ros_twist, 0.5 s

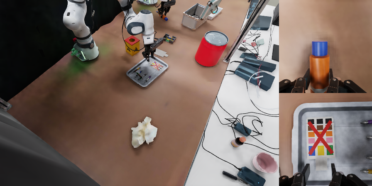R 454 -329 41, 17 -3 -98, -20 -98 0, 46. L 268 290 33, 0 0 -100, -50 -86 0, 37. Camera 841 -1129 868, -29 48 -83, 86 52 0

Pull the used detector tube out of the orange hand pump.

right_twist: {linear: {x: -0.009, y: 0.198, z: 0.145}, angular: {x: 0.07, y: 0.06, z: 0.26}}
right_gripper: {position: 0.046}
left_twist: {linear: {x: 0.148, y: -0.121, z: 0.126}, angular: {x: -0.60, y: -0.07, z: 0.41}}
left_gripper: {position: 0.000}
